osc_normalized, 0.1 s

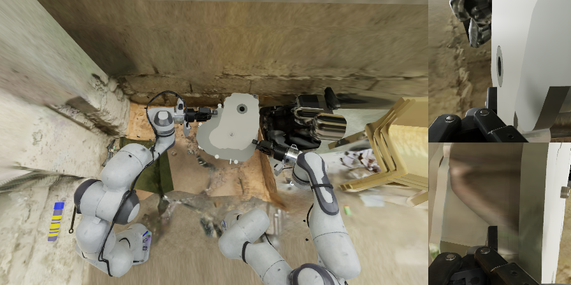R 404 -438 291, 54 78 -31, 15 27 95, 66. L 590 -254 304, -3 -98 -19, 4 19 -98, 63. Camera 180 -195 1236, 27 -4 -96, -13 -99 0

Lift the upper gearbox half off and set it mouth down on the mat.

[0.001, -0.002, -0.001, 0.000, 0.000, 0.000, -0.50, 0.002, 0.000, 0.001, 0.000, 0.000, 0.000, -0.40]
